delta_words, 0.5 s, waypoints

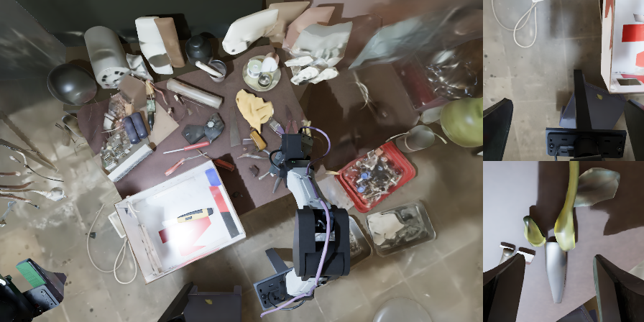R 149 953 126, 12 96 26, 91 0 -42, 53. L -410 584 -155, -20 87 44, 92 2 39, 87. Camera 990, 0 99 17, 100 0 0

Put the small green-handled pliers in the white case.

R left 3 down 21 away 12 tipnear 2 ccw 3 tipleft 1 open 1
